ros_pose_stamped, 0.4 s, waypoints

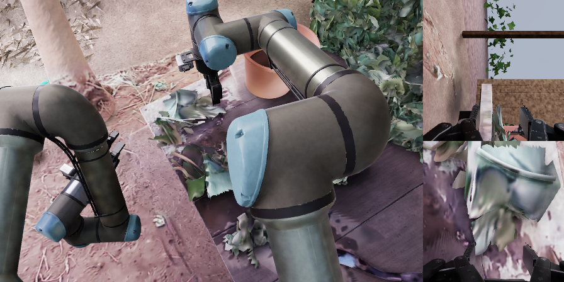R 676 153 61, 0 -1 -100, 90 44 0, 64. L 505 420 13, 97 -26 -1, 1 -1 100, 54. Camera -11 -23 833, 55 16 -82, 17 -98 -8
right_pose: {position: {x: 0.6756, y: 0.1526, z: 0.0612}, orientation: {x: 0.530, y: 0.848, z: -0.002, w: 0.001}}
right_gripper: {position: 0.0644}
left_pose: {position: {x: 0.5047, y: 0.4197, z: 0.0132}, orientation: {x: 0.564, y: 0.431, z: 0.430, w: 0.558}}
left_gripper: {position: 0.0535}

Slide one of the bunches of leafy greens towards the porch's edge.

right_pose: {position: {x: 0.6771, y: 0.1538, z: 0.0225}, orientation: {x: 0.530, y: 0.848, z: -0.002, w: 0.001}}
right_gripper: {position: 0.0646}
left_pose: {position: {x: 0.5047, y: 0.4196, z: 0.0132}, orientation: {x: 0.564, y: 0.430, z: 0.430, w: 0.558}}
left_gripper: {position: 0.0532}
